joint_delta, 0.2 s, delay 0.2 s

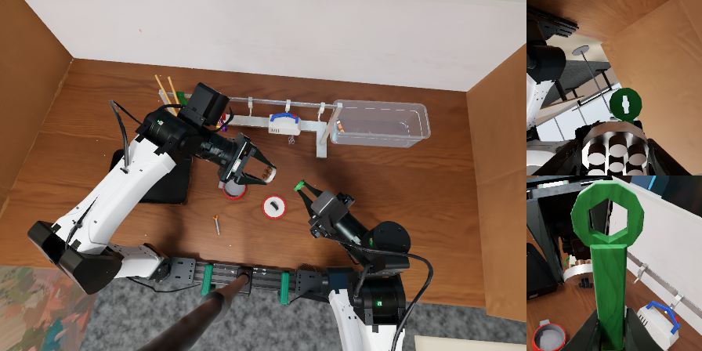R joints 9 24 39 -21 -40 -23, 188 -115 350, 67 73 -10, 72 -61 34, 13. L joints -29 88 88 -63 58 -95, 221 -36 331, -17 -87 -47, 81 -40 43, 36. Camera 17 -44 871, 34 2 -94, 10 -100 1

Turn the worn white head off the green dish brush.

R415422543219590614487 L375687545550331473464
